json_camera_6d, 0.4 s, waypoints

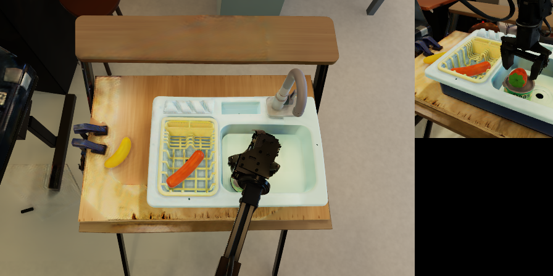R 89 66 698, -3 33 95, -99 -16 3, 50. Camera 766, 4 -34 -94
{"arm": {"position": [0.089, 0.066, 0.698], "rotation": [-0.163, 0.931, -0.326, -0.986, -0.163, 0.026], "gripper": 0.050}}

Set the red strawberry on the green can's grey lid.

{"arm": {"position": [0.085, 0.060, 0.648], "rotation": [-0.165, 0.931, -0.326, -0.986, -0.163, 0.034], "gripper": 0.051}}
